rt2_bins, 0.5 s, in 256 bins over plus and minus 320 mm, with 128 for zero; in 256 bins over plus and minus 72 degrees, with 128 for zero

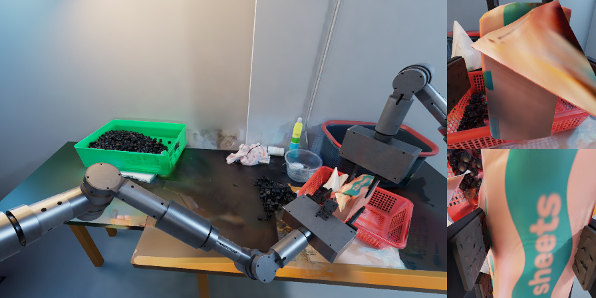R 521 -385 182, 0 0 -100, -82 -57 0, 44. L 480 -326 163, 58 -82 1, -82 -58 -1, 78. Base. Camera 80 0 606, 83 0 -55, 0 -100 0

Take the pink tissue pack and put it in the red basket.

0 128 128 128 128 128 128 133 114 148 128 128 129 128 0 128 128 128
